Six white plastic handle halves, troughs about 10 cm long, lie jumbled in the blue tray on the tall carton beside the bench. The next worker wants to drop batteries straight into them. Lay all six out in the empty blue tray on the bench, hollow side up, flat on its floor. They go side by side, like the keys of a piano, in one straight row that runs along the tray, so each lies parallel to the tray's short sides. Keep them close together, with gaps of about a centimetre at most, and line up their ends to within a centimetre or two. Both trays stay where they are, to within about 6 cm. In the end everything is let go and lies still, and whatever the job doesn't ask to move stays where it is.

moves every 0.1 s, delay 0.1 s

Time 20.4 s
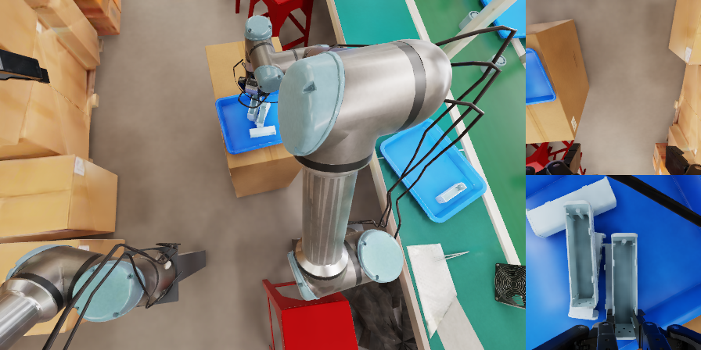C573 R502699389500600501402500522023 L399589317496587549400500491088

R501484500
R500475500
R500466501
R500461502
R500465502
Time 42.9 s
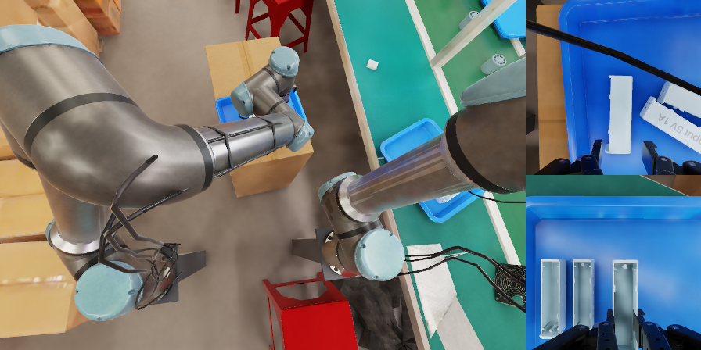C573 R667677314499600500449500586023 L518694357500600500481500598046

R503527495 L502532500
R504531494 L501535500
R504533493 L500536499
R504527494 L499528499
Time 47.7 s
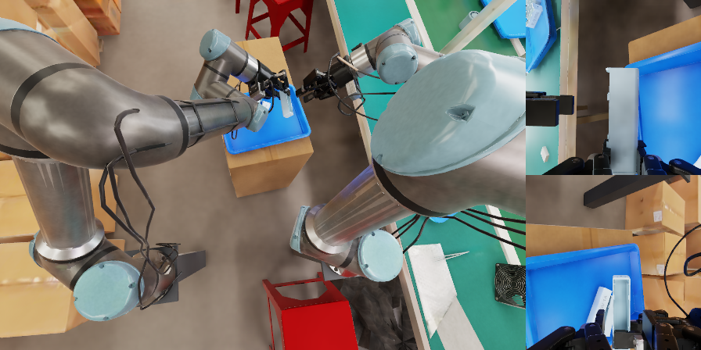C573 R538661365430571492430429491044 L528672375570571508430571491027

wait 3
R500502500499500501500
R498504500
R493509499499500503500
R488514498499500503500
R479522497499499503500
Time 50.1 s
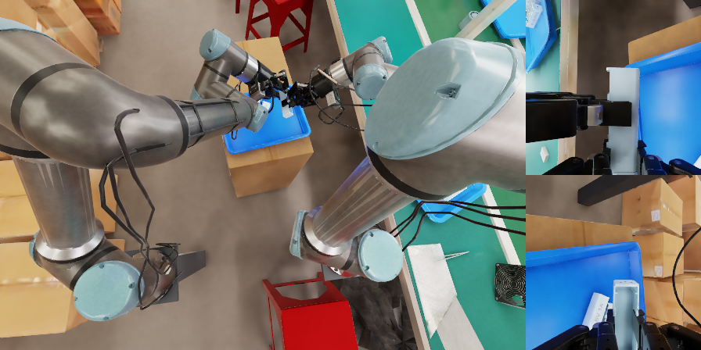C573 R527672364428568490432427491023 L528672375570571508430571491027

L497496499501500500523
R503499500 L490490498500500500517
R505498501 L484485498
R514497502 L479484500500501504500
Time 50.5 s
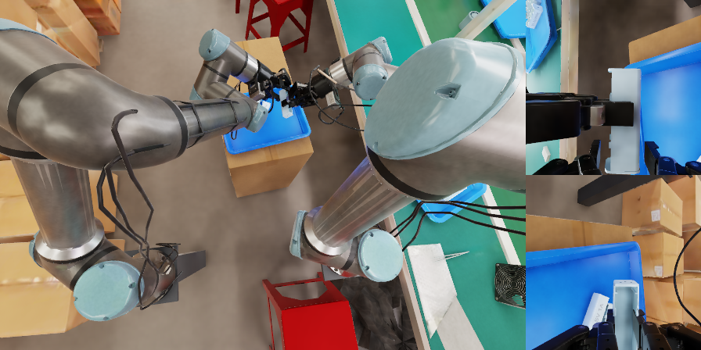C573 R527672364427568490432427491023 L527670375570571508430571492050

R523495503 L476484502501502507500
R538492503499501499490 L477496509504506516491
R549490503499502498490 L478508515506510524491
R565490496496505494490 L481522523507516534491
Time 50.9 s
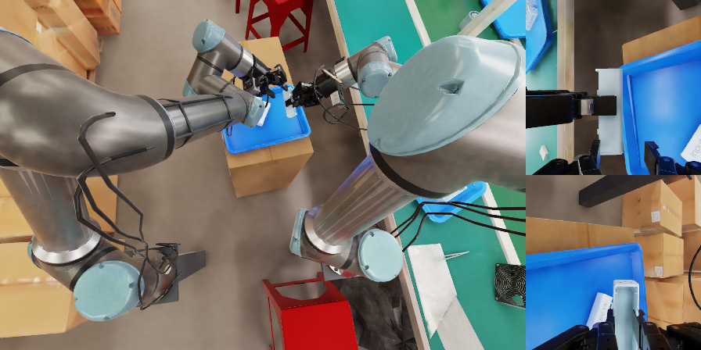C573 R533671364428568490432427492023 L522668376565576508424565495050

R576491489493509491490 L484533529507521541490
R590493478490514485490 L486541532506525546500
R599494469487518481490 L487546533504527549500
R606496461485522478490 L488546531502526545500
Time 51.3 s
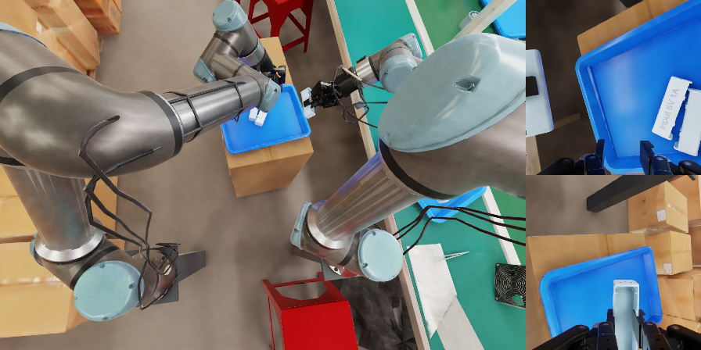C573 R551669361433574491426433502023 L519676383537593504407536513040

R610497457484524476490 L489544527500524541500
R612497454485526476490 L492539520499518530500
R613498453485528475490 L494535514499513522500
R614498453487529475490 L496529509499508513500
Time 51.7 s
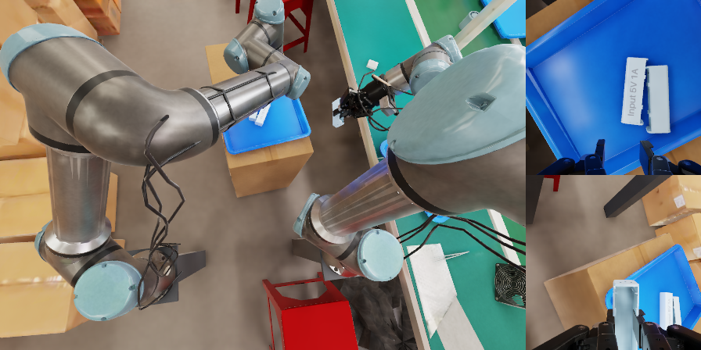C573 R577669351447584493417450526023 L517686389506600501405506530040

R614498453488530475490 L497525505499504508500
R614497452490530475490 L498518502499502504500
R614497452491531475490 L499513501
R614497452493531476490 L499509500
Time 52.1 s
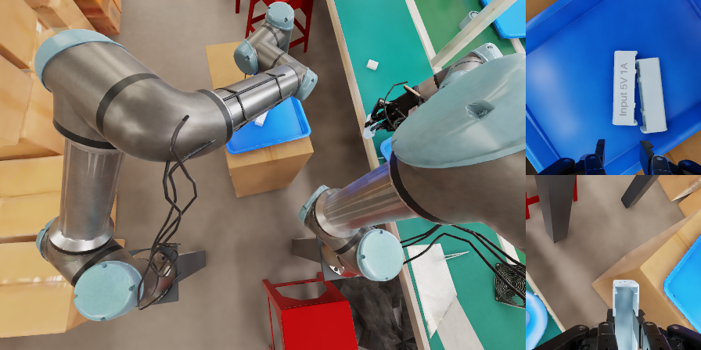C573 R605669340464593496418471550023 L516691390500600500406500533040

R614497452494532476490 L499506500
R614497452496532476490 L499504500
R613497452497533476490 L499502500
R602500457498530479490
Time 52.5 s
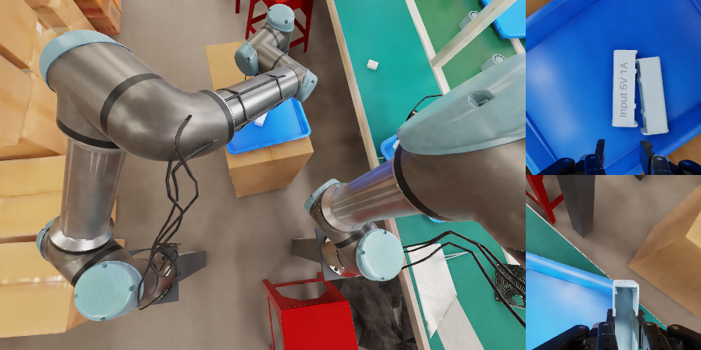C573 R632668330483598498431489571023 L516692390500600500406500533040

R591504461499527481490
R568511470500520486490
R548519478500514490490
R529522486500508494490
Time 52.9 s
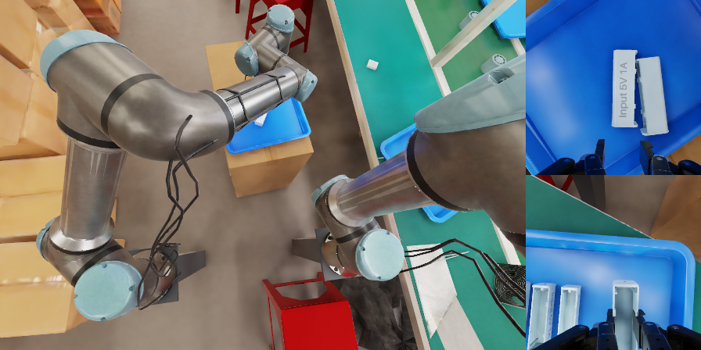C573 R652670321497600500446498584023 L516693390500600500406500534040

R517523492500505497490
R509518495
R505514497
R503508498
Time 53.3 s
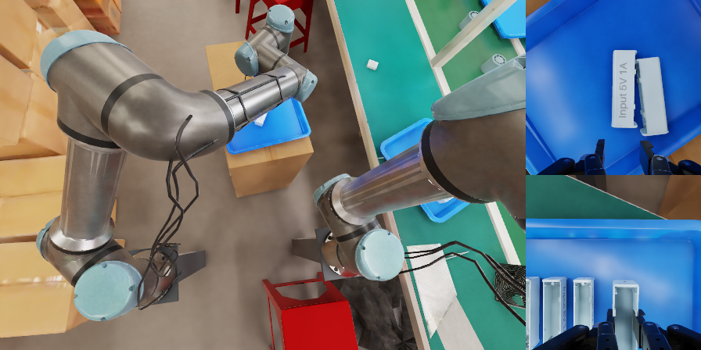C573 R656675320499600500449500586023 L516693390500600499406500534040

R502505499
R501502499
hold
hold
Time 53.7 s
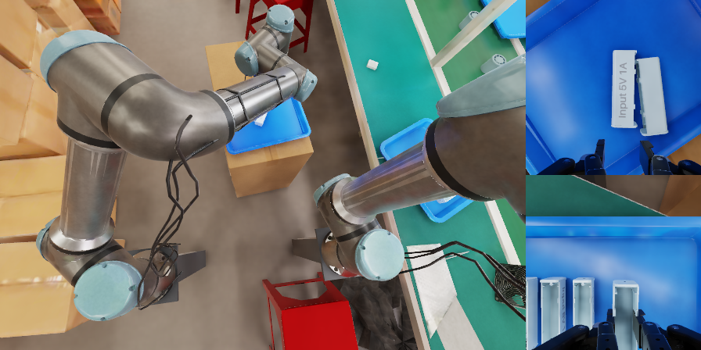C573 R656676319500600500450500586023 L516693390500600500406500533040

hold
R501501499 L501501501
R502502500 L501502502
R502507500 L502509502
R503512499 L502516502
R503521497 L501527502
R504528495 L501536501
R504532494 L500538499
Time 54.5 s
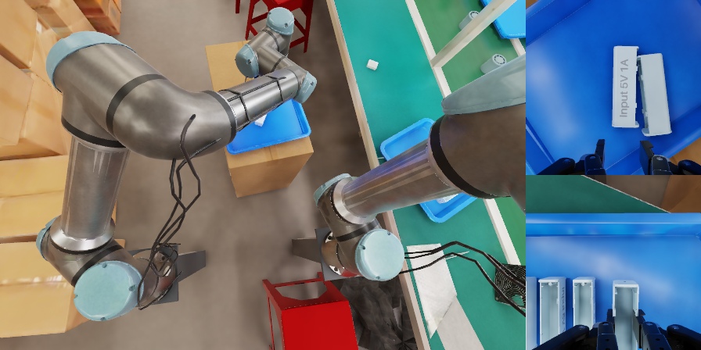C573 R657680319500600500450500586023 L517697391500600500406500533040

R504533494 L498537496
R503527495 L496528491
R502520496 L495519486
R501513498 L494511483
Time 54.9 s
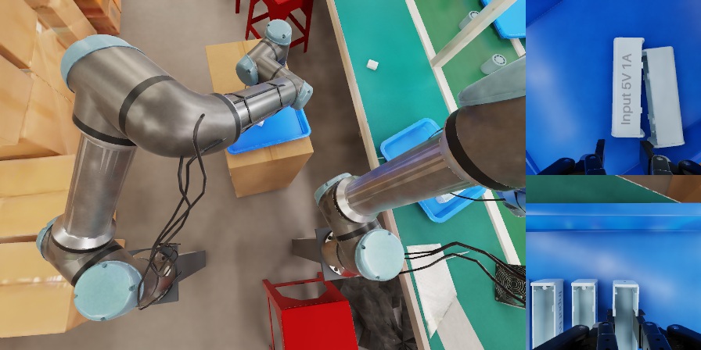C573 R658687318500600500450500586023 L516705390500600500406500533040

R501508499 L494506480
R500504499500499500514 L495501483
R500503500500499500509 L496500486
R500501500500499500508 L497500490
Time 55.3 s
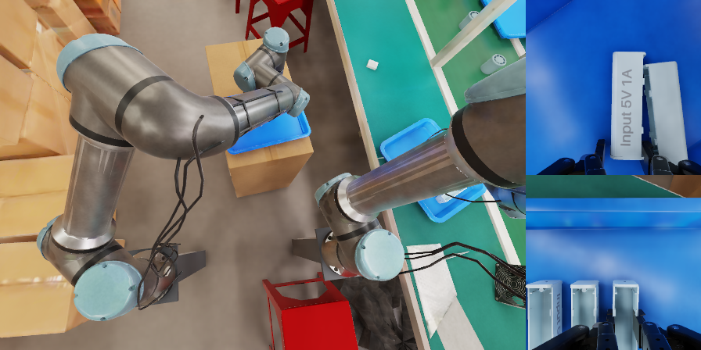C573 R658689317500600500449500586023 L514706386500600499406500533040

R500501500500500500508 L498500493
R500497500 L499500496
R500494500 L500499497
R500484500 L500499498500500500460
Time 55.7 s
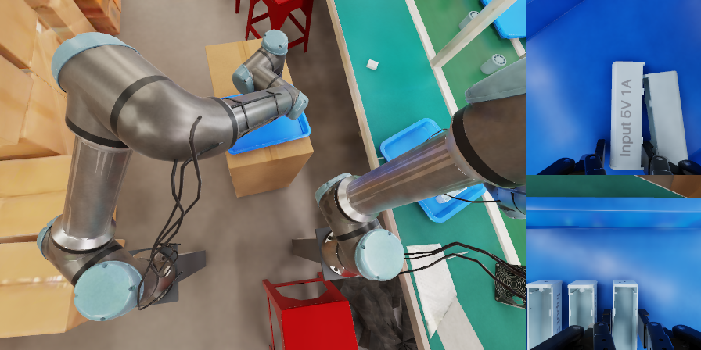C573 R658689317499600500449500586031 L514706385500600499406500533040

R500475500 L501499499500500500460
R501467500 L501500499500500500460
R501463500
R501467500 L500500500500500500473
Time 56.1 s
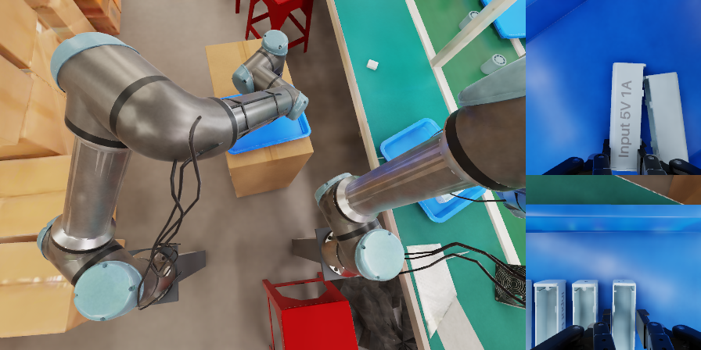C573 R658683317499600500449500586031 L514706384500600499406500533027

R501472501 L500500500500500500473
R501480501 L500497500500500500473
R501487501 L500494500
R501492501500500500513 L500485500
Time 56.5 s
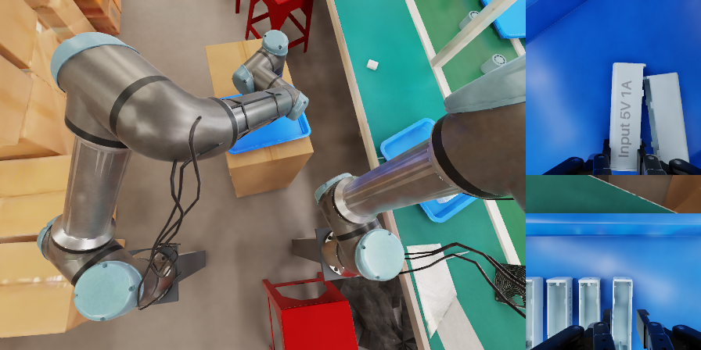C573 R658678317499600500449500586031 L514706384500600499406500533027

R501495500500500500513 L500476500
R499497501500499500513 L501468499501505499490
R498497502500499500513 L502461498501509497490
R485497507500496502500 L505461493502523493490
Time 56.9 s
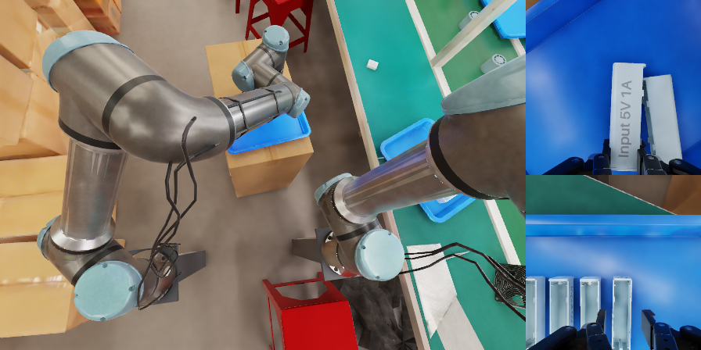C573 R658677317499600500449500586044 L514700384500600500406500535027

R473496513500492505500 L507464488503536490490
R449494523500486509500 L510469482506551486490
R430491531500481513500 L513472479509562483490
R412489539501476516500 L515475476513570482490
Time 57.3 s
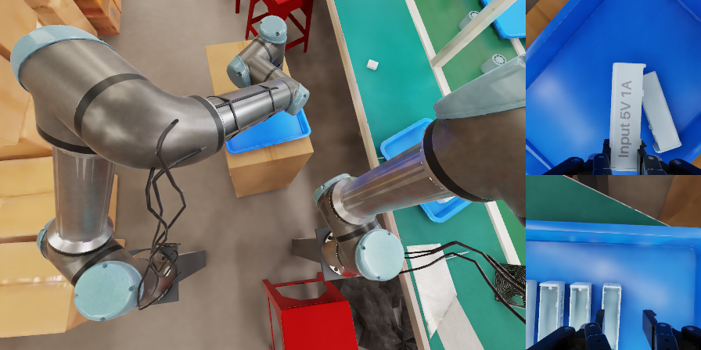C573 R648675322493600499441496581044 L517691380512599501427508568027

R401487543501473518500 L516476474517574481490
R394487546503471520500 L516477473521575481490
R391486547504471521500 L516477473524575481490
R389486547505471521500 L516477473528574481490
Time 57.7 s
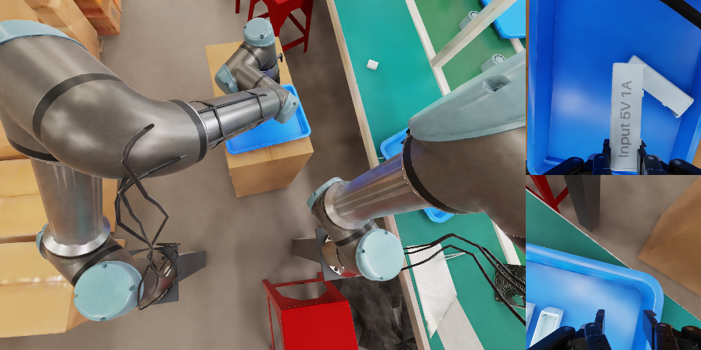C573 R627673331479598498427486567044 L520686374527596503474504597027

R388485547506471521500 L516477473532573481490
R388485547507471521500 L516477473536572482490
R388486547508471522500 L516477473539571482490
R388486548510472522500 L516477473543569483490
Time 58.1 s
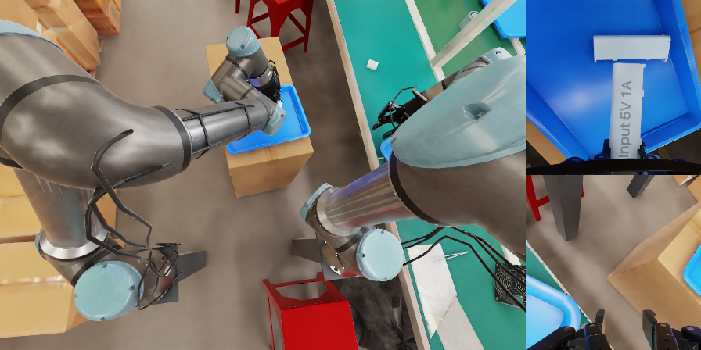C573 R600669343463593496417470547044 L524681368545589506533477592027

R387486548511472523500 L516477473545567483490
R387486548512473523500 L515478474546561484490
R387486548513474523500 L514478475546556485490
R388486547514475522500 L511482480539545488490
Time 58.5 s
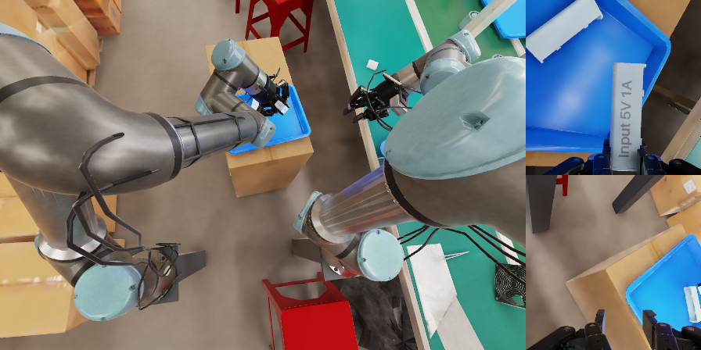C573 R570665356446584494417448521044 L529675361563577508568440542027

R390486546515476522500 L508486484532535491490
R402488541514479520500 L505491490521522494490
R414489536513482518500 L503494494513513496490
R437493526510487513500 L501497497507507498490
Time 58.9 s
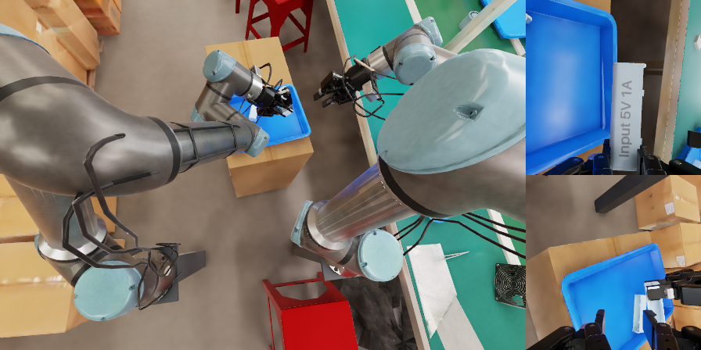C573 R546662366434575492425434499044 L531672358569571508571430512027

R456495518507491509500 L500499499503503499490
R473498511504495506500
R485499506502497503500
R492500503
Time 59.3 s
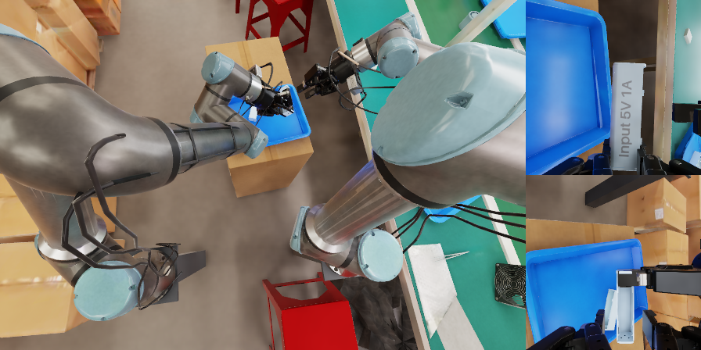C573 R538661369430571491429430492044 L531671358570571508570429509027

R496501502
R498501501
R498501501
hold
